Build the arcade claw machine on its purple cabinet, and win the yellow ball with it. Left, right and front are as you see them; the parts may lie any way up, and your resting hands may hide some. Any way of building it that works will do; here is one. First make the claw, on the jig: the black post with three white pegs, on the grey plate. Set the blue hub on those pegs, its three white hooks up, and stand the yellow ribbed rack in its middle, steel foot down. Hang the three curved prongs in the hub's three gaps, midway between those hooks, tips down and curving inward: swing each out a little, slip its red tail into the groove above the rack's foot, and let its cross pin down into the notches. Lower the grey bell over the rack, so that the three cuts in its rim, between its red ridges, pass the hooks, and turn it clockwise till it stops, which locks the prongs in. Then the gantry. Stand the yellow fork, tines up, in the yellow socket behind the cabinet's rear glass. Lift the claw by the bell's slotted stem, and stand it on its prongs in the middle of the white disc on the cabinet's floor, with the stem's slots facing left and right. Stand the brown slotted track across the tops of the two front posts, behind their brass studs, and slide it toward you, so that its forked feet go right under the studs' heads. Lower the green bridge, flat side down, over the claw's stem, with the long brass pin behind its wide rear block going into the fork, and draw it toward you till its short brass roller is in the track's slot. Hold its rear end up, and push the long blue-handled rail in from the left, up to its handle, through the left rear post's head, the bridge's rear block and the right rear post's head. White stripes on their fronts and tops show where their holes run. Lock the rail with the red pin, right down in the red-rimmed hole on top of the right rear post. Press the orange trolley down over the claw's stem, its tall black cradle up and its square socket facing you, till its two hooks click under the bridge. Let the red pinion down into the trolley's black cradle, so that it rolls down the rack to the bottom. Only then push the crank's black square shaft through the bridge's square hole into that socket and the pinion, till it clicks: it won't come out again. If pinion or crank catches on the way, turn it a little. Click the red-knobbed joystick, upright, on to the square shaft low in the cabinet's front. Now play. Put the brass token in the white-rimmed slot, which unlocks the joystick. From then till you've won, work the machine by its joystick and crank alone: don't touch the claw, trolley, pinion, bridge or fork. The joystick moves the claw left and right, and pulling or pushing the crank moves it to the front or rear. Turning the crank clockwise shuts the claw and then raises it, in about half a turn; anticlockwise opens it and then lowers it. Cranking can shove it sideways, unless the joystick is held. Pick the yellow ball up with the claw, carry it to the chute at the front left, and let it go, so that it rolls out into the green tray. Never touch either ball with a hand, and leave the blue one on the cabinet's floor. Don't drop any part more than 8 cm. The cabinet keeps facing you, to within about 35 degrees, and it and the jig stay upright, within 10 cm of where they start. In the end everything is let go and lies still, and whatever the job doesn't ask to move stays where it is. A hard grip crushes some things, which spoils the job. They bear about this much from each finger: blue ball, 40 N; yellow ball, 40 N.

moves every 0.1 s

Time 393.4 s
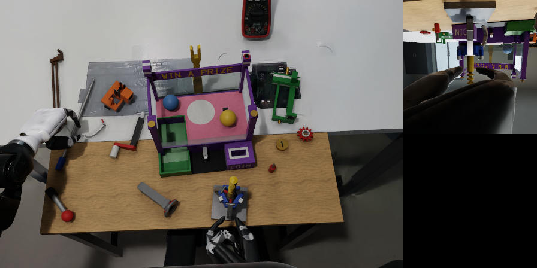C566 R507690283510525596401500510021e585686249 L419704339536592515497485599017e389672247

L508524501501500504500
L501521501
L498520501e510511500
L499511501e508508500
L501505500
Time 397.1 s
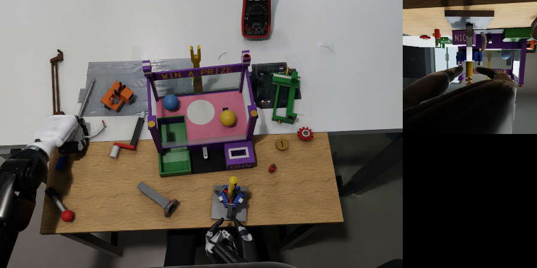C566 R506693282508533594400502507021e585685250 L420713340533593515497485599003e393677247

R488527502479490499500 L507468501504501499500
R487527500475489501500 L516461501508503498500
R487520496474489505500 L531459497512507496500
R487513494474490508500 L541460495515509495500
R487501491474491512500 L544459490517509494500e510517491
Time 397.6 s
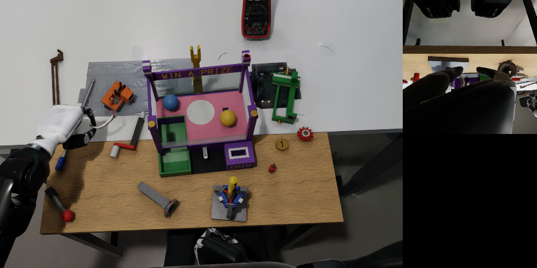C566 R498706277487574566401494487021e588678258 L431696339539588527506469595003e392677246

R487493490475492514500 L542457487518508494500e513520490
R486480490475492518500 L540456483517508493500
R486472490475493520500 L538456480517508493500
R489458495477495523500 L533454478518507493500
R491452496478496524500 L531454475518506492500
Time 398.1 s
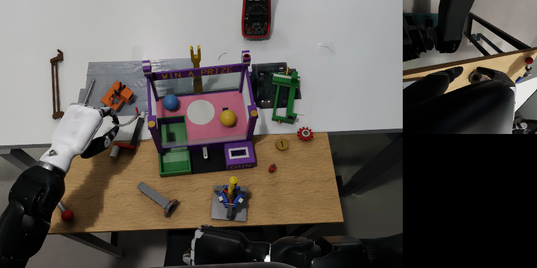C566 R490693269451585521413453486021e593670262 L450675330551573544513442580003e397684241

R496446501480497525500e514490495 L531455475519505491500e521522490
R499444502481497525500e512494493 L534456475520505490500e528525491
R503443505484498524500 L542459476521506487500
R506445506485499523500 L545462479523505485500
R510445509486500523500 L549468480523504484500
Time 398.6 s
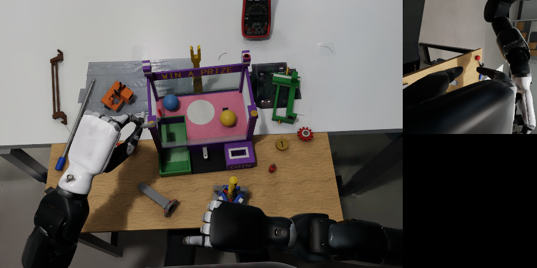C566 R489664269419558492441419503021e597666260 L468655320565542563505415552003e411695237

R512445509486500523500 L552472480522504483500
R514445509485500525500 L551471476521505483500e558522492
R515445508484500527500 L547471474520505483500
R516450510482500528500 L540470471518505483500
R517454509481500530500 L536472470516504485500
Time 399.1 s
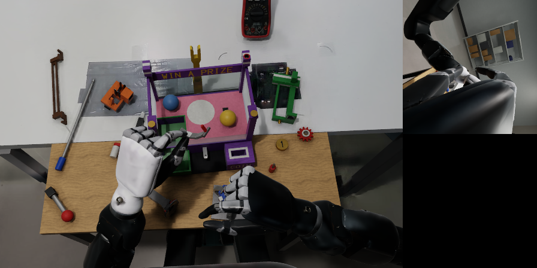C566 R495636273403512480482406530021e598668257 L489641308575499566483403518002e435704235

R518463511479501530500 L527476473513503488500
R518470513478501530500 L521481477510503490500
R518479514477502529500 L514486483508502493500
R518486515476502529500 L511489486506502495500
R518496517474503528500 L506493492504501497500
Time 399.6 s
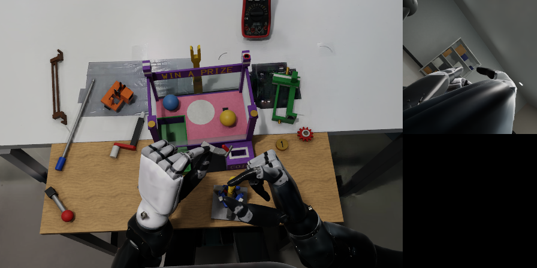C566 R504623281410458489526428564021e589682250 L498634299576481562472404505002e445705233

R518502519473503528500 L502496497
R518510519473503527500e459539467
R518515520472504526500e455537464 L500498499
R507518521474504523500 L500498499e495499503
R496517520478504520500 L500498499e494499504
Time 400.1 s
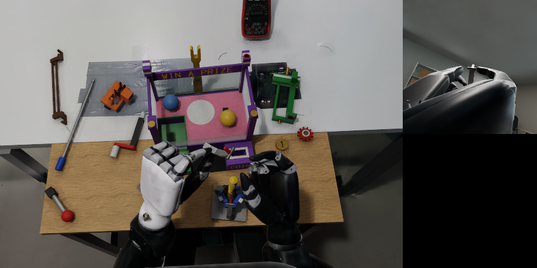C566 R510628290435427520551478583021e571697238 L498634299576479562471404504002e446705233

R486507515488502511500
R481499510496500504500
R487497505e476505498
R495498502e485504495
hold
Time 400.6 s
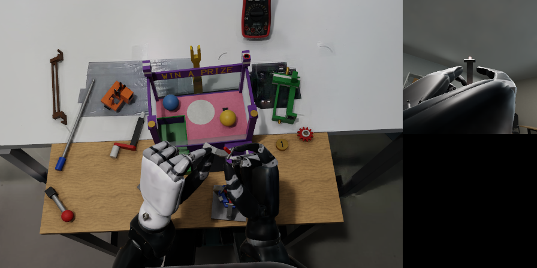C566 R505628294440424525552487585021e558700237 L498633299576479562471404504002e445705234

R500502501
hold
hold
R498502502
R495501503499500501500
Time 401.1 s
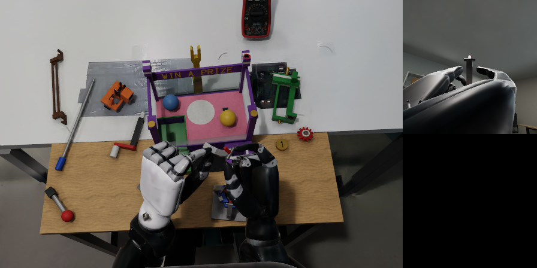C566 R505628294440424526552487584021e557701237 L498633299576479562471404504002e445705234

R496501503
R495500503
R494501504e488502497
R495500503500500501500e488502496
hold
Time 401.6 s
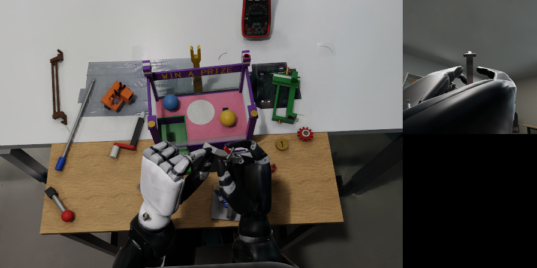C566 R502628295441424526552489585021e554701236 L498633299576479562471404504002e445705234

hold
hold
hold
R500500499500500500476
R499500497500500500476
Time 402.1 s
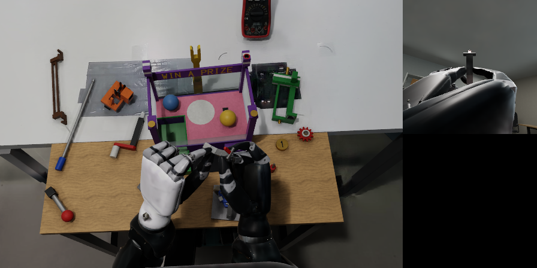C566 R502629295441424527552489584009e553701236 L498633299576479562471404504002e445705234

R499500497500500501494
R500500499500500501495
R499500499500499500495
R500500499500499500495
hold
L500499500500500500521
L499497500500500500521
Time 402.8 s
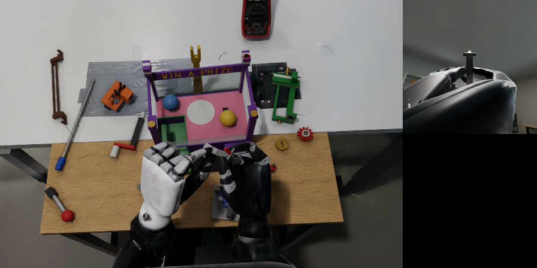C566 R502629295441424527553489584009e553701235 L498633299576479562471404504005e445705234

L499497500500500500514
L500498500500500500505
L498500495
L495501489
L493501484
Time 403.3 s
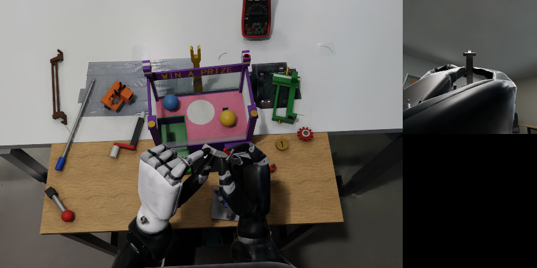C566 R502628295441424526552489585009e553701235 L497632296576478561470405503016e444705233

L492501484
L493501486
L495501488
L497501490
L497501492
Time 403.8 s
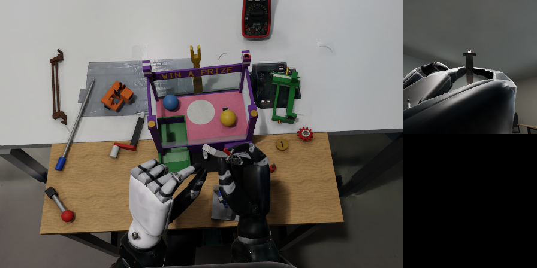C566 R502628295441424526552489585009e553701235 L494632291576478562470405503016e442706227

L497500493
L497501493
L497501492
L498501494
L500501497
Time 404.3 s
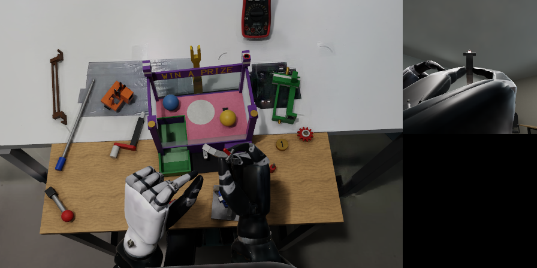C566 R502628295441424526552489585009e553701236 L493631288576478562470405503016e441707225

hold
hold
hold
R501506503503498491495 L495511503494503506521
R502513506505496483495 L490521506489506511521
R509526508506495473495 L482531508485507518512
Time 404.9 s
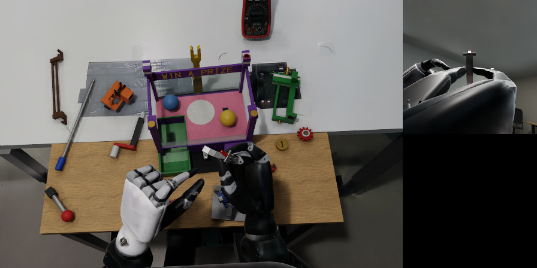C566 R501631295433429522547482586009e559700237 L492636288580488559477404513032e436707225

R514534508506493468495 L478536510481507523500
R523541506505491464495 L475539511480507526500
R529544503504491463495 L475539511480507526500
R535544499503490463495e577451489 L474540512480506527500
R538544496500489464495e566448487 L474541513479505527500
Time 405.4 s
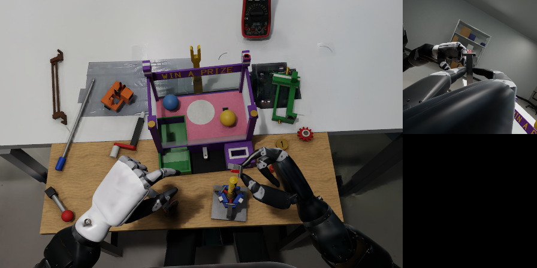C566 R512652295402480498507456589009e598682238 L481658293579548537524419553033e404694229

R535544497497489465495 L474541514479505527500
R530545499495489465495 L475541515479504526500
R522545507493489466495 L474541515478503526500e480469528
R515545514491489467495 L475542514477502526500e489472530
R506544522487491468495 L478537514479501522500
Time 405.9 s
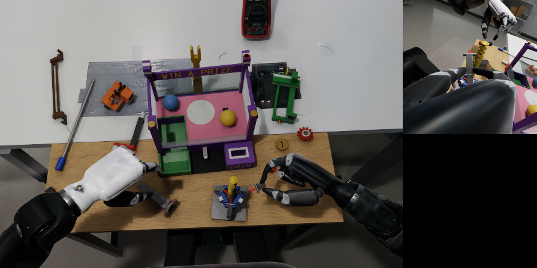C566 R522676296409533475467477591009e613662242 L468680299551586504554465576033e391679241

R498540527485492469495 L480534514480501520500
R493530522490495479495 L484527511484501516500
R488521516495497488495 L488521510487500512500
R487520504497498494495 L492515507490500508500
R489520499 L494513505492500506500
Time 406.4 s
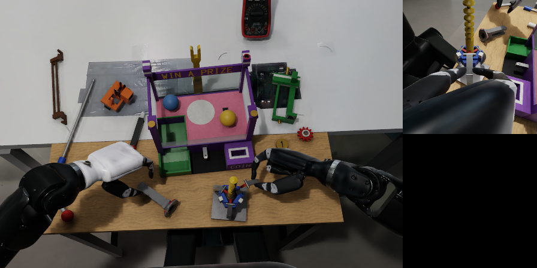C566 R520691302423552463458501591009e608658255 L461692303530593480559498581033e390671250

R493511499 L498506503496500503500
R498505500 L500502501
R500502501
R501502502
R501502502
R501502502
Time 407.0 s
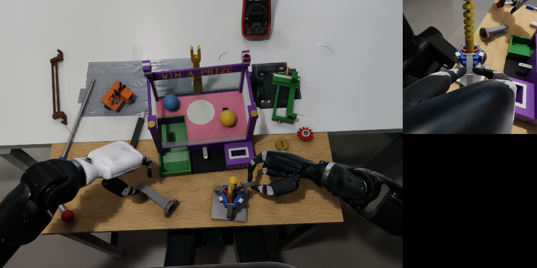C566 R519692302423552463457501590009e607659255 L461694303529593478559501581033e391671251

hold
hold
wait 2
R499502500
R499504499
R499505499
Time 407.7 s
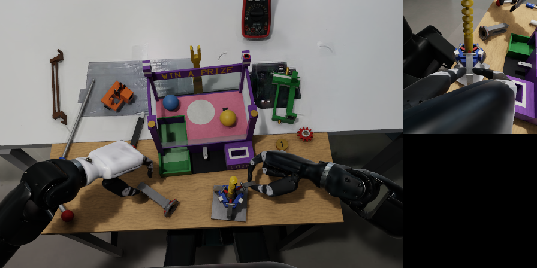C566 R519693302423553464458501591009e606660255 L461693303529593478559501581033e391671251

R499505499
R499505499
R498505498500500501495
R498504498
R498504498
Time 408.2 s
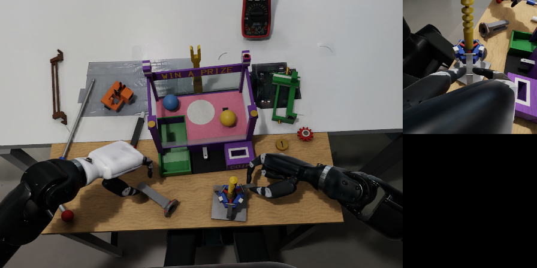C566 R518696302423553464458501591009e606661255 L461694303529593478559501581033e391671252

R499502499
hold
hold
hold
hold
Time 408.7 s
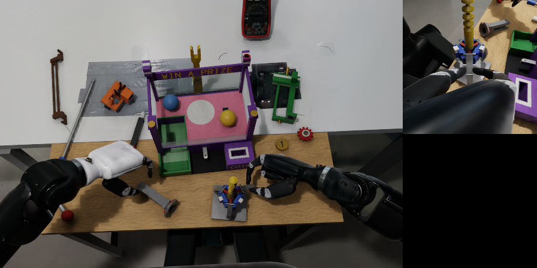C566 R518696301423552464458501591009e606662255 L461694303529593478559501581033e391671252

hold
R499501499
R499503499
R499504498
R499504499
R499503499
R499503500
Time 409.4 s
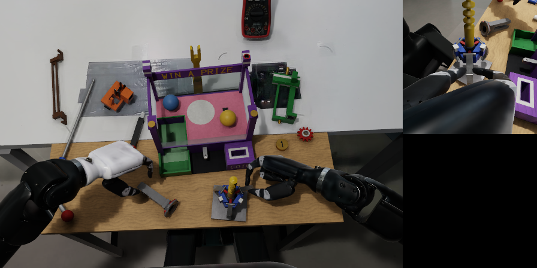C566 R518698301423552464458501591009e605663254 L461694303529593478559501581034e391671252

R499503499
R499504499
R500504500
R500503500
R500500500500500500495
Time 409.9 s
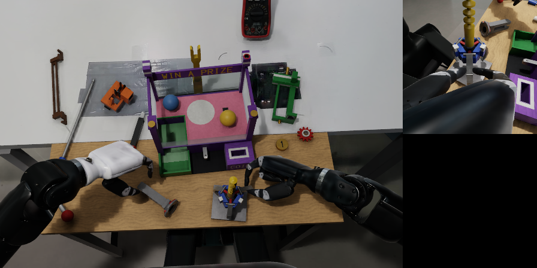C566 R517698301422552464458500591009e605663254 L461694303529593478559501581034e391671252

hold
hold
hold
R499501499
R498501499
R497501498
R497502498
R498503498
R500504499
R499504499
R499503499
R500500500
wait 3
R500501500500500500522
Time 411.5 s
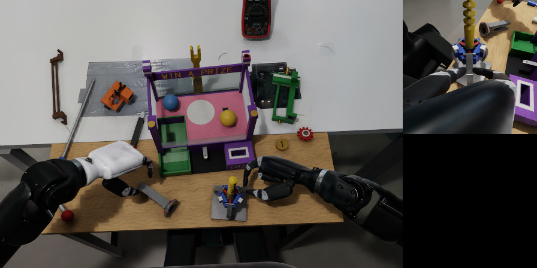C566 R517698301422552464458499591010e605664254 L461694303529593478559501581034e391671252

R500501500500500500522
R500501500500500500514
R500499500500500500505
hold
hold
